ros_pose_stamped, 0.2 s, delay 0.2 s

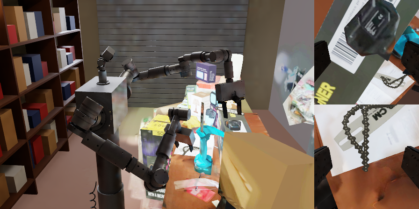R 453 30 52, 22 45 -86, 91 -42 1, 78. L 688 2 275, 16 -17 -97, -84 -55 -4, 78. Base. Head 12 42. Camera 473 -1288 781, -12 93 -34, 99 13 0
right_pose: {position: {x: 0.4535, y: 0.0303, z: 0.0523}, orientation: {x: -0.814, y: -0.519, z: -0.222, w: 0.137}}
right_gripper: {position: 0.0780}
left_pose: {position: {x: 0.6884, y: 0.0018, z: 0.2746}, orientation: {x: 0.872, y: -0.475, z: 0.111, w: 0.039}}
left_gripper: {position: 0.0780}
base: {forward: 0.0000, left: 0.0000, turn_left: 0.000}
head: {pan: 0.210, tilt: 0.734}

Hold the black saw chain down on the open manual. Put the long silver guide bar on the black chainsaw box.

right_pose: {position: {x: 0.4529, y: 0.0303, z: 0.0521}, orientation: {x: -0.814, y: -0.519, z: -0.221, w: 0.138}}
right_gripper: {position: 0.0771}
left_pose: {position: {x: 0.6778, y: -0.0010, z: 0.2739}, orientation: {x: 0.881, y: -0.458, z: 0.108, w: 0.038}}
head: {pan: 0.209, tilt: 0.733}
